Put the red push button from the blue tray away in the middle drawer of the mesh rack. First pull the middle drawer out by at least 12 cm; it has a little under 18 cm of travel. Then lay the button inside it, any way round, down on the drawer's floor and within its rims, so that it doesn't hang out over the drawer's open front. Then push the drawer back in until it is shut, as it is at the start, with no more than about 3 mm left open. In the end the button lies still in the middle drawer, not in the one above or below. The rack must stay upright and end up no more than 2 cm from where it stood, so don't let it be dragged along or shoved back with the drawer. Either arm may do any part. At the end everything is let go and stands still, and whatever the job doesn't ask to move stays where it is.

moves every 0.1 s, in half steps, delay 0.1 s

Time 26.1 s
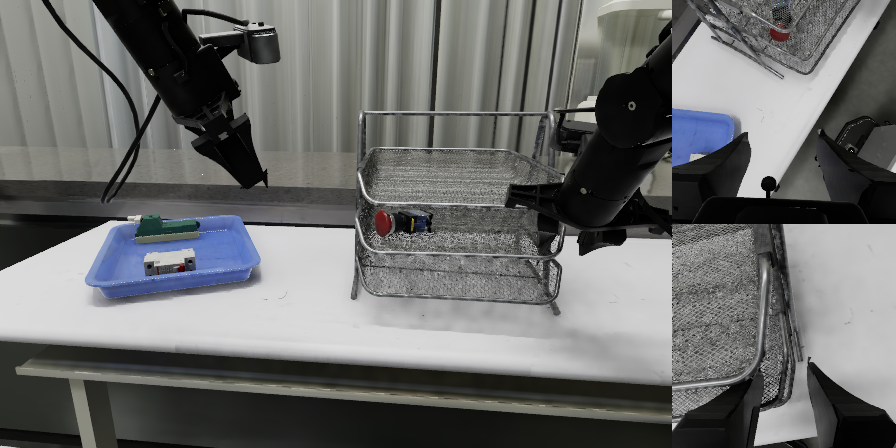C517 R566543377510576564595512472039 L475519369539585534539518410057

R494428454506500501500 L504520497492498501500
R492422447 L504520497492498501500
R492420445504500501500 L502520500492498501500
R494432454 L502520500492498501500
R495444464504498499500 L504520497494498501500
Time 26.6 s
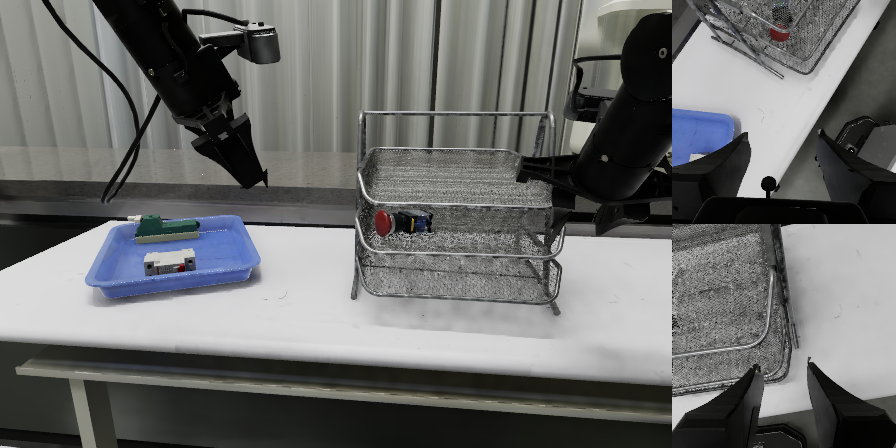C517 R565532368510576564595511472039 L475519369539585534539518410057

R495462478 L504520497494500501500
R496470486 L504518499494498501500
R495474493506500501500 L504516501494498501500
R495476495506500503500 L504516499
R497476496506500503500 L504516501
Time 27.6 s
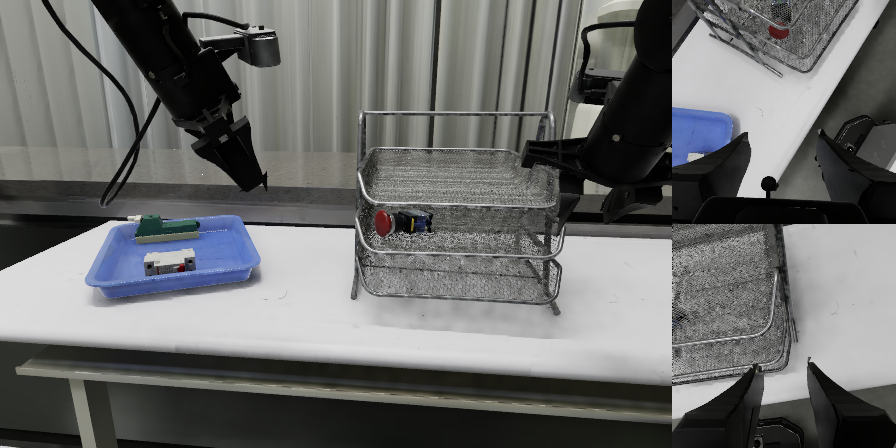C517 R565530366509577563596510473039 L475520369539586533539517409057

R499478496506500501500 L502508500
R499478496506502501500 L502506500
R499478496506500501500 L502504500
R499478494506502501500 L500504500
R499478496508500501500
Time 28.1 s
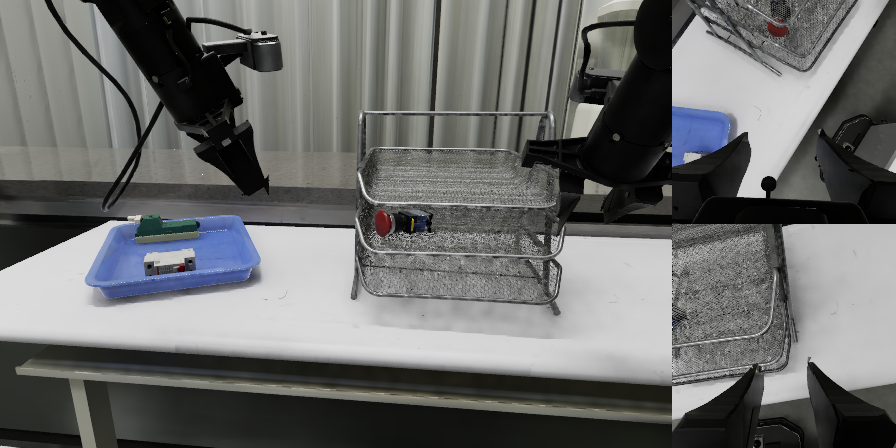C517 R565530366510577563596510473039 L475521369539586532539516409057

R499478496508500501500
R499478496508500501500 L502504498
R497478496508500501500 L502504500
R497478496508500501500
R499478496508500501500
R499478496508500501500
R499478496508500501500
R499478496508500501500
R497478496508500501500
R497484496
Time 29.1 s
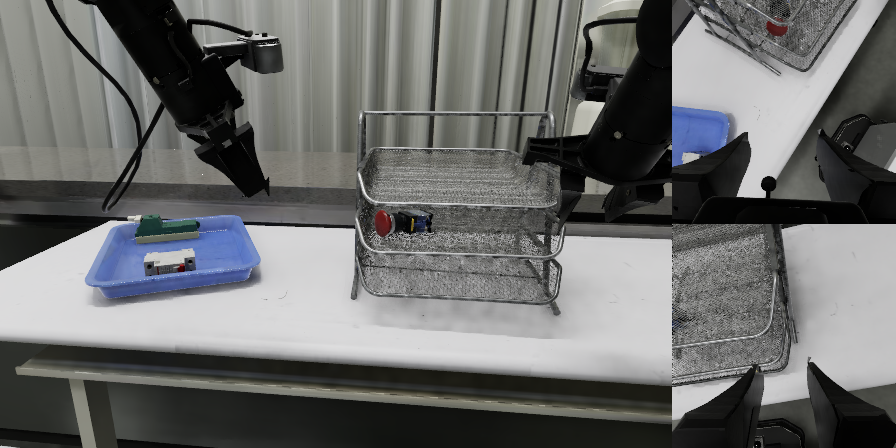C517 R565528366510576564596511473039 L475521369539587532539516409057

R498492498
R500494498
R500496498
R500496498
R498496498
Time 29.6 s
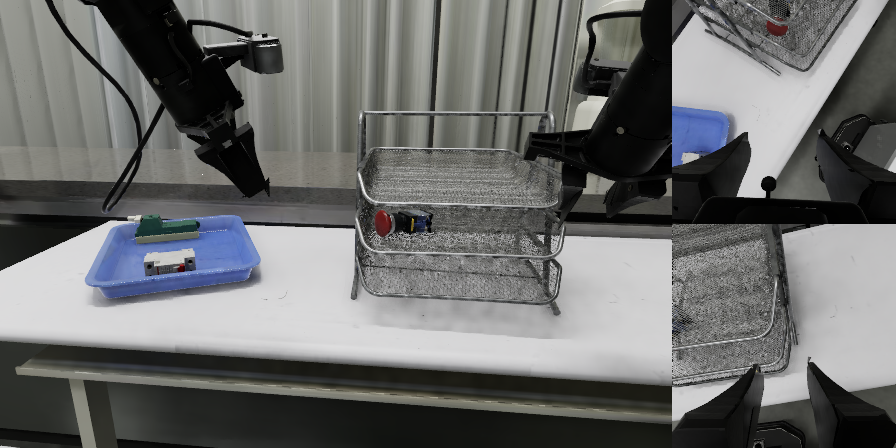C517 R565528366510576565596511473039 L475521369539587532539516409057

R498496498
R500496498
R500496498
R500496498
R498496498
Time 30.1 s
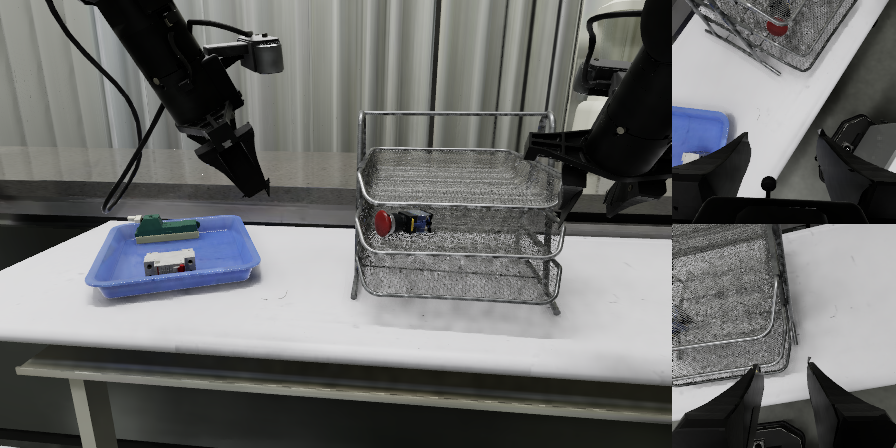C517 R565528366510576565596511473039 L475521369539587532539516409057

R498496498
R498496498
R500496498
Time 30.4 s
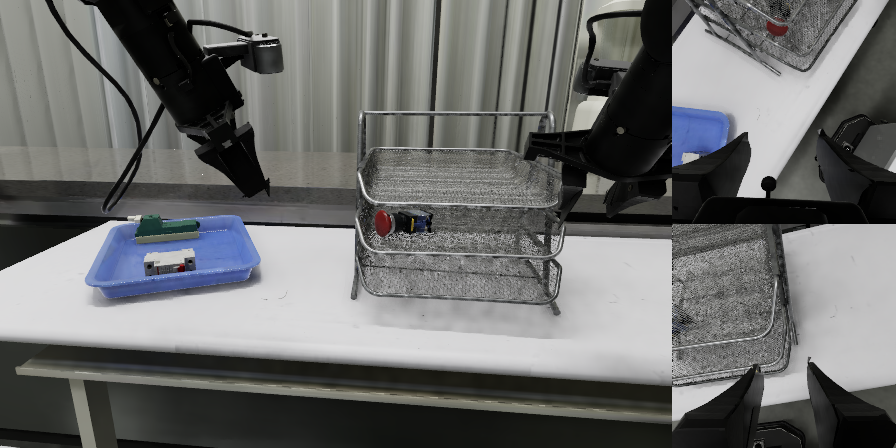C517 R565528366510576565596511473039 L475521369539587532539516409057

done
